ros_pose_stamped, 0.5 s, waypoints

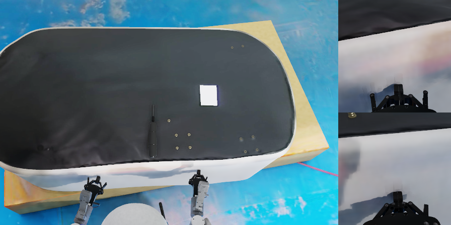R 427 -298 651, 97 -16 -18, -16 -99 2, 0. L 409 180 651, 94 -30 -15, -31 -95 0, 0. Camera 3 5 2143, 45 -10 -89, -5 -99 9
right_pose: {position: {x: 0.4266, y: -0.2979, z: 0.6513}, orientation: {x: 0.767, y: -0.056, z: 0.637, w: 0.059}}
right_gripper: {position: 0.0000}
left_pose: {position: {x: 0.4087, y: 0.1796, z: 0.6511}, orientation: {x: 0.748, y: -0.117, z: 0.645, w: 0.103}}
left_gripper: {position: 0.0000}

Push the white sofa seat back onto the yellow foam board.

right_pose: {position: {x: 0.4999, y: -0.3104, z: 0.7043}, orientation: {x: 0.726, y: -0.054, z: 0.683, w: 0.050}}
left_pose: {position: {x: 0.4671, y: 0.1593, z: 0.7000}, orientation: {x: 0.725, y: -0.111, z: 0.672, w: 0.098}}
